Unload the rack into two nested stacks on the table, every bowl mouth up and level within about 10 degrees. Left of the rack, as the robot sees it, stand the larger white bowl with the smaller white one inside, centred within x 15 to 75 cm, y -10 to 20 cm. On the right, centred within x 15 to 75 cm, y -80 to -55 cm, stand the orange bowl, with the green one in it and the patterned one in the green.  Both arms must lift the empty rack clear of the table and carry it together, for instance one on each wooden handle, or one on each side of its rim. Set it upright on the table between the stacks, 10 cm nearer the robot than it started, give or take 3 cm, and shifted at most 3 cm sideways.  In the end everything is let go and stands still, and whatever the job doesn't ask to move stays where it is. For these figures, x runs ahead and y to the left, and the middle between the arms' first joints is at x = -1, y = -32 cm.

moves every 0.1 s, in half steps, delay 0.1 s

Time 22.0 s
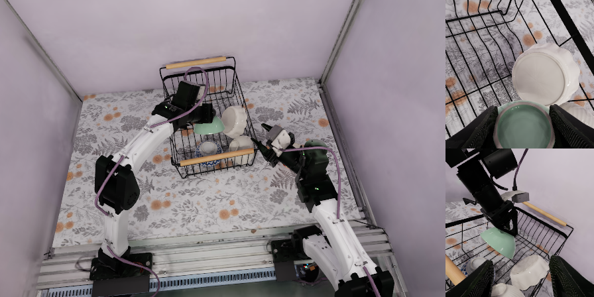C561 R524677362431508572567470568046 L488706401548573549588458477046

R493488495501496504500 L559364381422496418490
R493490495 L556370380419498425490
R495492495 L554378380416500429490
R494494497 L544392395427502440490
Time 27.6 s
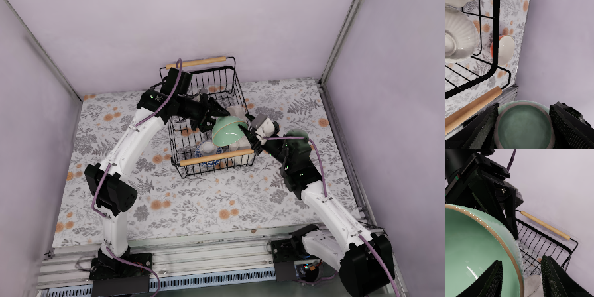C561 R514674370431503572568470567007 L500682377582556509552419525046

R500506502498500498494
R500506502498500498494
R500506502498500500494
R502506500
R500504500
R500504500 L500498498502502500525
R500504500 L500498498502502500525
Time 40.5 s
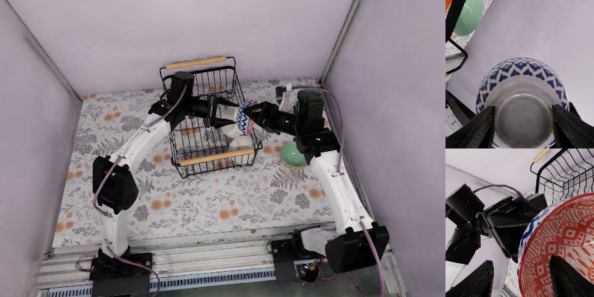C561 R517668373421531553549584523046 L510682382597525499519429568049

R498502504
hold
hold
hold
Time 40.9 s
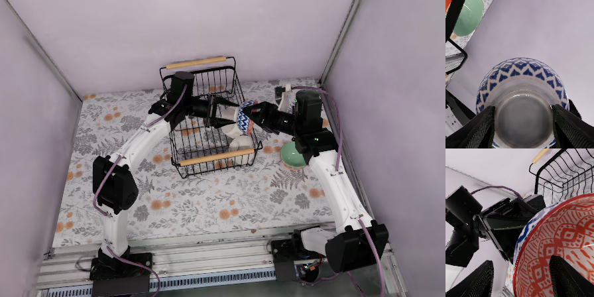C561 R517668374421530554548584523046 L510681382597525499519429567049

hold
hold
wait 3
R500500498500498500460
R500502500500498500460
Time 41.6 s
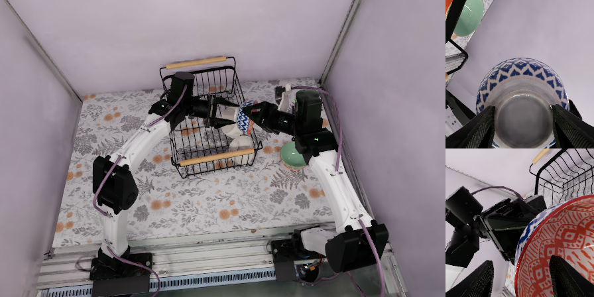C561 R517668374421530554548584523031 L510682382597525499519429568049

R500502500500498500470
R500502500498498500495
hold
hold
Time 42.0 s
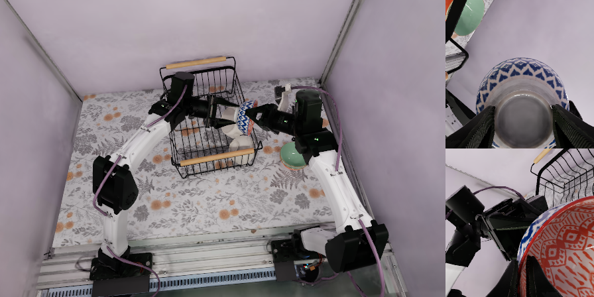C561 R517668374421530553548584524005 L510682382597525499519429568049

hold
hold
L498498502502500500522
L498498502502500500522
R513508496506500487497 L470496512502496500521
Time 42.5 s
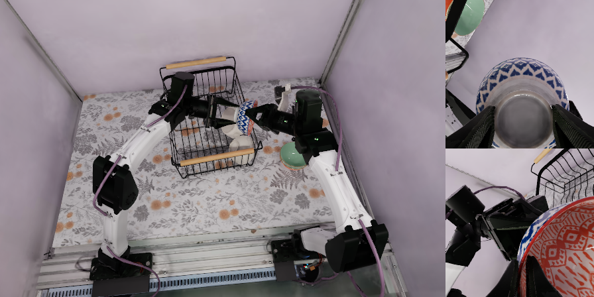C561 R517670374421532552548585521005 L510682382597525499519429568069

R527498491520502472497 L443498521
R548504484532500452497 L405496546500486500500
R569514481541500435497 L365494576500476500500
R587522479551494416497 L337498592496466501500
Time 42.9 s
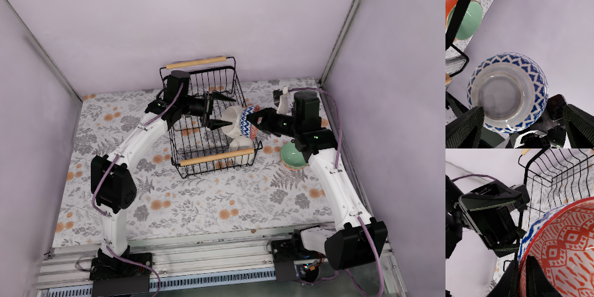C561 R520677373426543551561575524005 L501681388597524505515427567070

R598524476559486403497 L331502592494464501500
R598532474557476398497 L337510578492466501500
R596542476551468398497 L342514567490468501500
R594554478541462398497 L344514555490470501500
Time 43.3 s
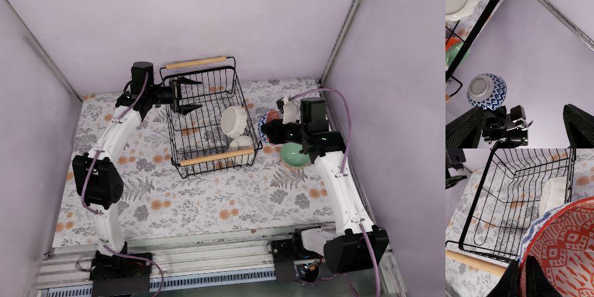C561 R533686369444562555583538542005 L475680404593524526501426567070

R591566479533456399497 L345510549490470499500
R592578477524450402497 L366510536490474499500
R592586477518446404497 L390512522488480498500
R593590480510438405497 L437512506488490498500
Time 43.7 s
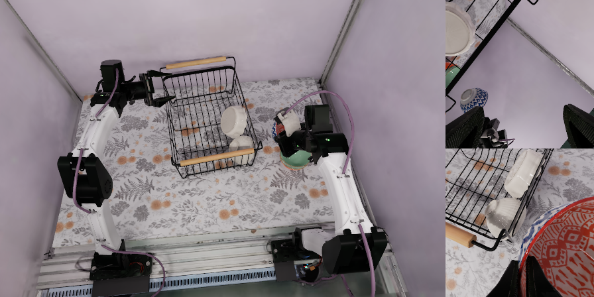C561 R545698365463578550578498562005 L453680413588524541490425566070

R595592482504432404497 L472510496488496498500
R591584485499430413497 L491510491490500497500
R586578487494432421497 L495510489490502497500
R572558489494442437497 L495510489490502497500
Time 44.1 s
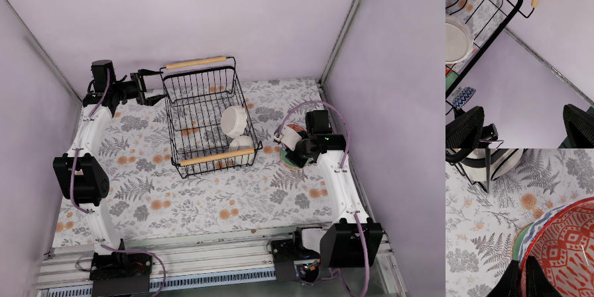C561 R558713362483592537545474586005 L450680414587524543488426566070

R560542491495450447497 L495508489490502497500
R541522495499466464497 L495510491490500499500
R529508498501480476497 L495510491490500499500
R520500501504492486497 L495508493492500499500
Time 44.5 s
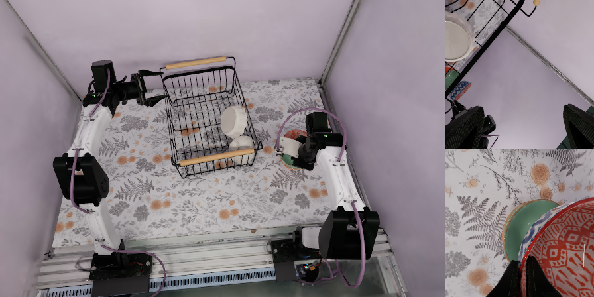C561 R562717361491594532525471592005 L450681413587525542488427567070

R516498500503498490497 L494504497
R514498500503500494497 L496500499
R514498500503502494497
R510498499
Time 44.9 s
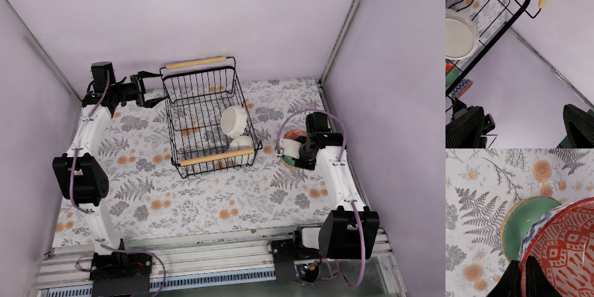C561 R563718361493595532522470593005 L449682413587526541488429570070

R506498501 L500496500
R502496500 L500496500
R502494502 L500496500
R499492504 L500496500
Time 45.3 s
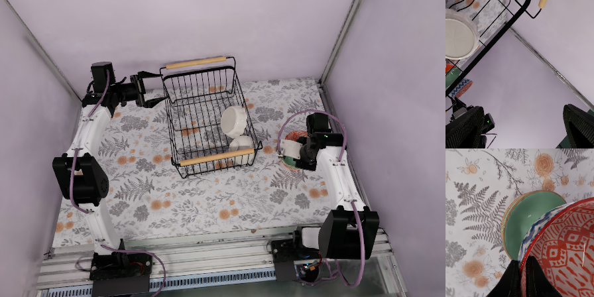C561 R564718360495595531522471593005 L449682413588526541488429570070

R499492504 L500496500
R499494504 L500496500
R499496504 L500496500
R499496504 L500496500
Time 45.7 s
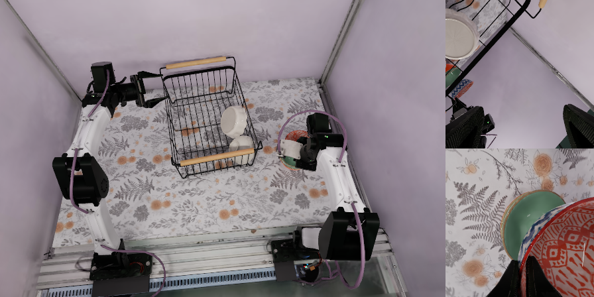C561 R564717360495594532522470593005 L449682413588525541488429570070

R499498504
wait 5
R499520504
R501542506
R501560506
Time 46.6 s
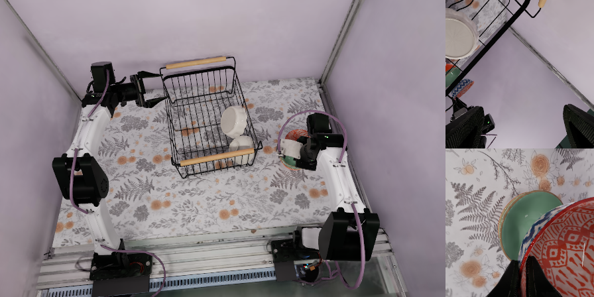C561 R564719361495594534522468592005 L449681412588525541488429569070

R501568508
R500560512
R502556516
R500550514
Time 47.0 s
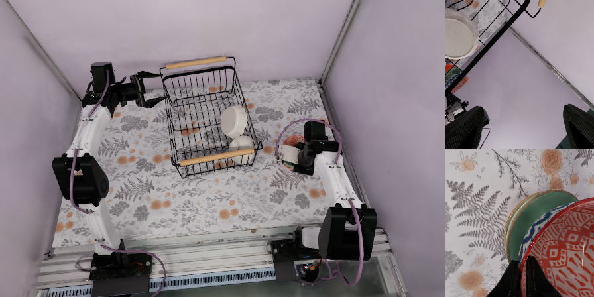C561 R565729361495594533523469592005 L449681412588525541488429569070

R501544510
R499534508
R499528508
R499520506
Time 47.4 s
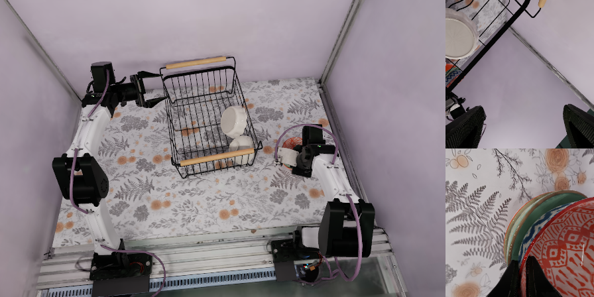C561 R565732362495594534523468592005 L449681412588525541488429569070

R499516504
R500514500
R498514498
R499514496496498501521
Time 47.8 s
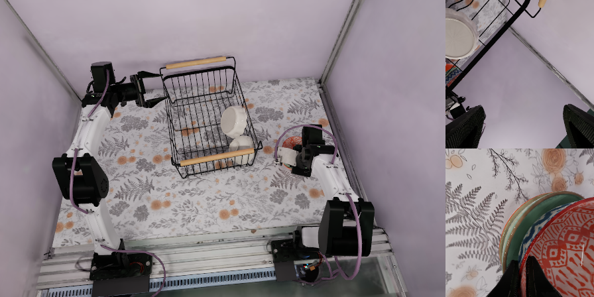C561 R565733363495594535523467592005 L449681412588525541488429569070

R499514496496498501521
R500488488496500501518
R500468470492502503500
R499440476489512505540
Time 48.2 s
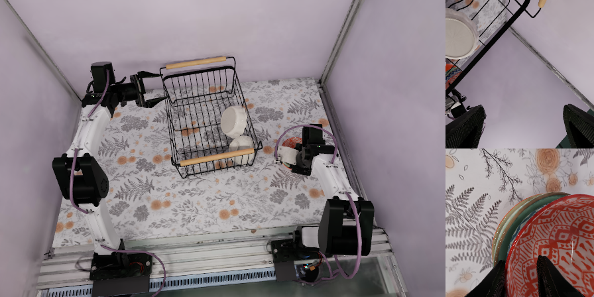C561 R565732364495593537523465591031 L449681412588525541488429569070

R498414484489524505540
R486390514487548506540
R475384535485568508532
R453392555485584510525
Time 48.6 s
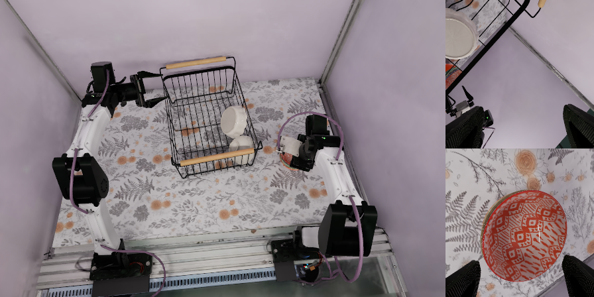C561 R563714372498592539540465585088 L449681412588525541488429569070

R440406557485596510511
R427426549489602511500
R422436547497604510500
R408456539505606509500
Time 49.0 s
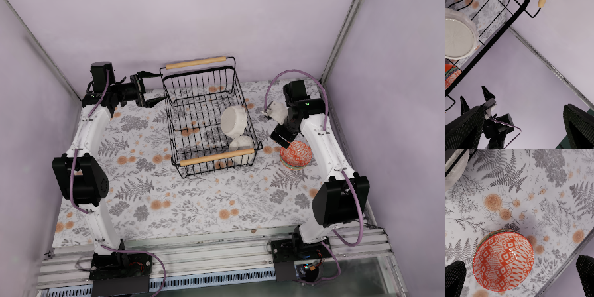C561 R550702385504593537568470566093 L449681412588525541488429569070

R396470537511606509500
R382494527519604510500
R374510522525602511500
R376536505530598514500
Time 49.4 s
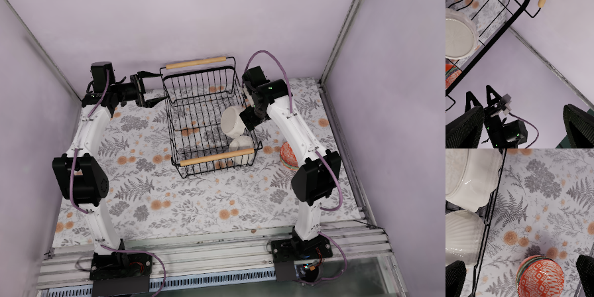C561 R527701393514591540591473531093 L449681412588525541488429569070

R377548499536594515500
R402560494536582515500
R419560502540570515500
R461554519535552510500
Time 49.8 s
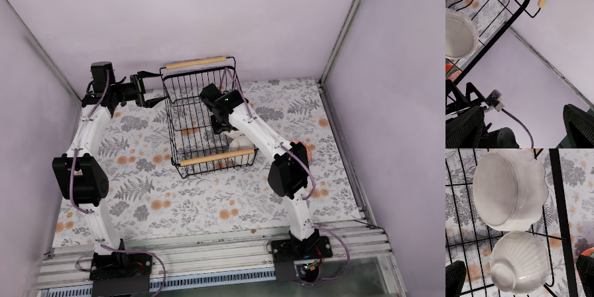C561 R505714391522587544598479493093 L449681412588525541488429569070

R494554530528538505500
R510534530520526501500
R515514522514518498500
R514496516513512496500
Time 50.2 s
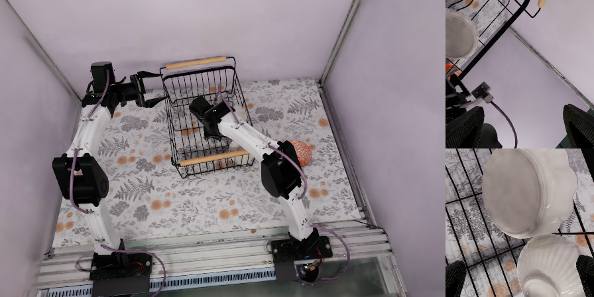C561 R503720394523585547597484481093 L449681412588525541488429569070

R515492508509508493500
R518492504507508491500
R520494501505506491500
R518494500503506490500
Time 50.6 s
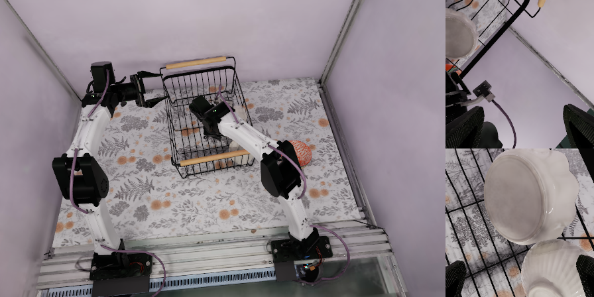C561 R503720395524584549597485479093 L449681412588525541488429569070

R514496498501504492500
R510498497501502494500
R506498497
R502500496
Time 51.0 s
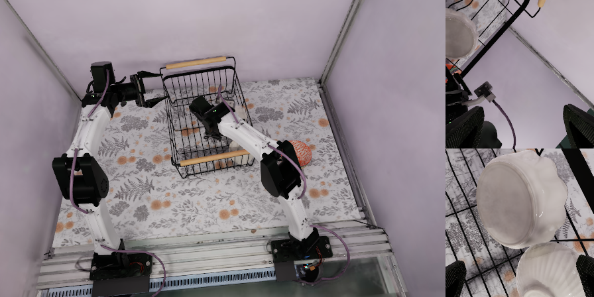C561 R505719395527582550596482477093 L449681412588525541488429569070

R501500496
hold
hold
hold
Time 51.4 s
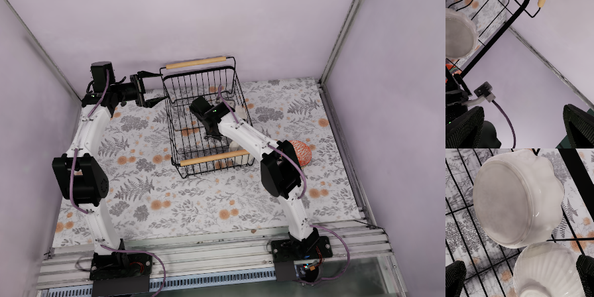C561 R506719394528582550596481477093 L449681412588525541488429569070

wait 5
R505518511
R513538524
R518554533
R522566537502502502500
R517562538
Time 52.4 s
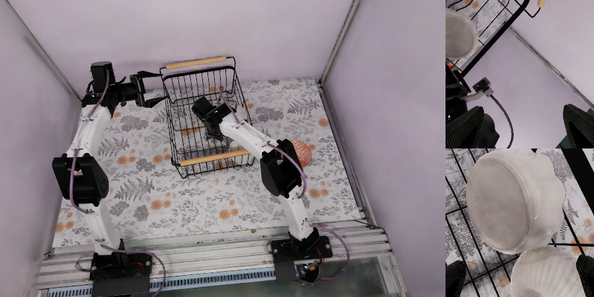C561 R509726398530582549595480475093 L449681412588525541488429569070

R510558535
R502546533
R500540528501496504500
R499532522
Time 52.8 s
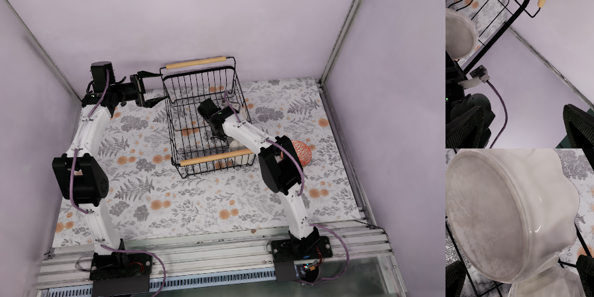C561 R511731402530581550595481475093 L449681412588525541488429569070

R498528516
R499522510
R497518506
R498518504
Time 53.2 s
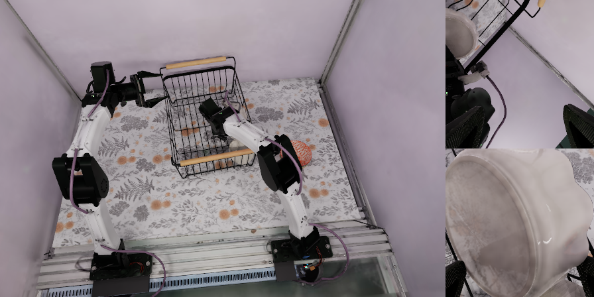C561 R511732403529581550595481475093 L449681412588525541488429569070

R498516502
R492510501497494508500
R488500500498490512500
R482488502500486514500
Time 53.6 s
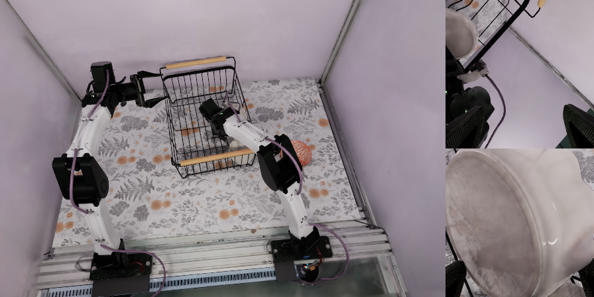C561 R511734403528582549595482477093 L449681412588525541488429569070

R473472503502482518500
R469456504505480521500
R463448505505480525500
R459442507509478527500
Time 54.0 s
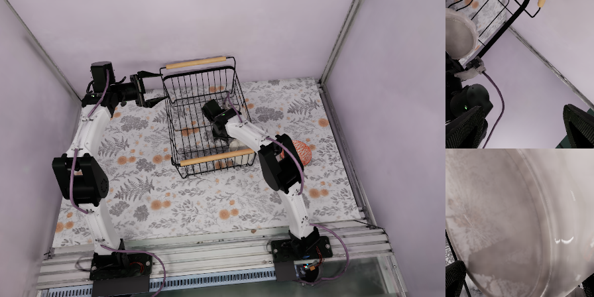C561 R510735402522585548597484484093 L449681412588525541488429569070

R455436506508476529500
R453438506510474530500
R451436508510474530500
R451440508510476530500
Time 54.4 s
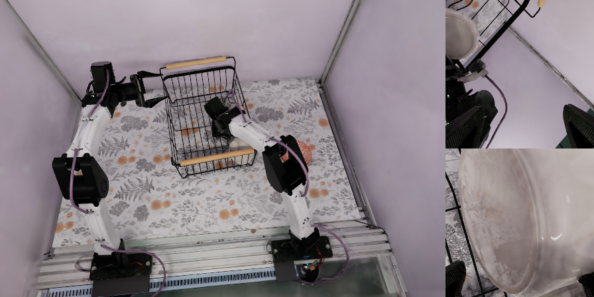C561 R508733401513587548599490491093 L449681412588525541488429569070

R453442508509476527500
R461448507509482523500
R471452504510486519500
R479454505510492515500
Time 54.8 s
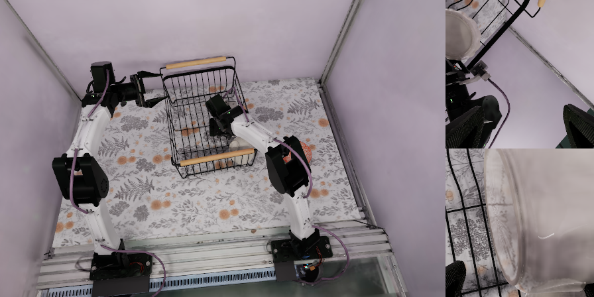C561 R504731402503588548600498499093 L449681412588525541488429569070

R483454504510494513500
R485452506511496511500
R485452506511496511500
R487456506511496509500
